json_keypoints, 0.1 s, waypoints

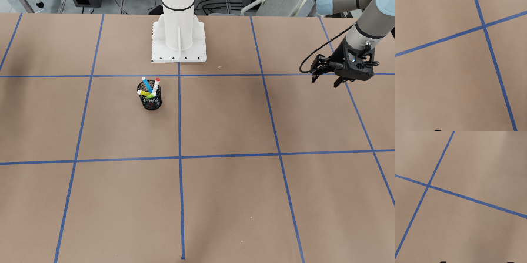R 460 -666 253, 24 27 -93, 35 -92 -18, 72. L 430 487 239, 0 6 -100, -32 -94 -6, 71. Camera 850 1 807, -41 8 -91, 6 100 6
{"right": {"points": [431.4, -698.8, 365.2, 443.6, -623.7, 261.6, 476.0, -708.5, 245.0]}, "left": {"points": [430.5, 480.2, 359.0, 415.8, 444.3, 236.7, 445.0, 530.1, 241.7]}}

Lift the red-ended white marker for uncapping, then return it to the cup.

{"right": {"points": [413.5, -640.6, 369.9, 422.2, -559.9, 272.0, 466.1, -630.1, 254.6]}, "left": {"points": [403.9, 371.8, 349.0, 389.9, 338.8, 227.0, 417.4, 418.5, 231.5]}}
